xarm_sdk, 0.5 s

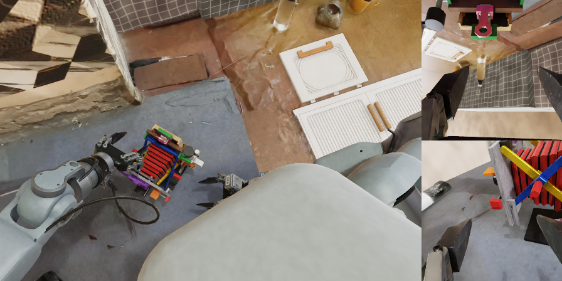R 225 -21 205, 49 80 -35, 79 -57 -21, 70. L 409 60 389, 34 -63 -70, 88 48 -1, 69. Camera 98 18 1202, 25 -15 -96, -52 -85 0
right.set_servo_cartesian([225.4, -20.5, 205.0, -149.7, -65.9, 26.1])
right.set_gripper_position(585)
left.set_servo_cartesian([409.4, 60.4, 388.8, -178.9, 45.9, 119.4])
left.set_gripper_position(580)

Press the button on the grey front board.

right.set_servo_cartesian([225.9, -21.7, 204.8, -149.7, -65.8, 25.9])
right.set_gripper_position(586)
left.set_servo_cartesian([413.7, 68.1, 406.4, -179.3, 46.4, 119.1])
left.set_gripper_position(584)
